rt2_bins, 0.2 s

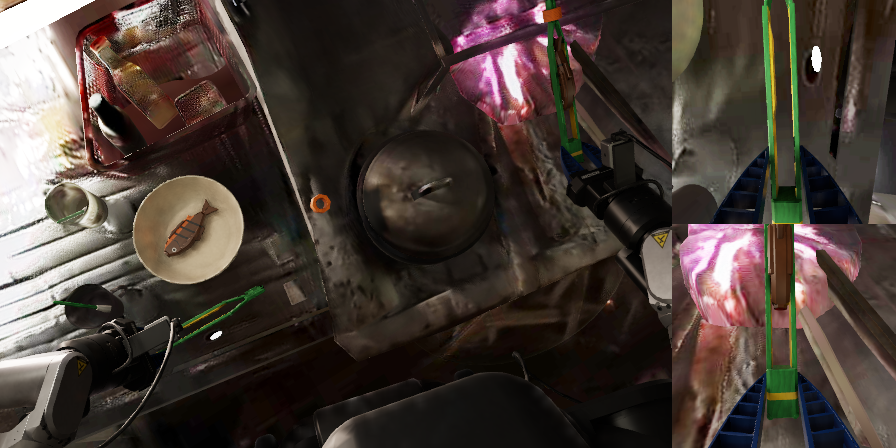R 369 -501 14, 83 -2 -56, -1 -100 3, 28. L 284 309 -62, 6 -32 -94, -98 -19 0, 28. Camera 183 9 1001, 19 -7 -98, -32 -95 0

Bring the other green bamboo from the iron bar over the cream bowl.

0 126 129 141 128 129 129 255 128 128 128 128 128 127 138
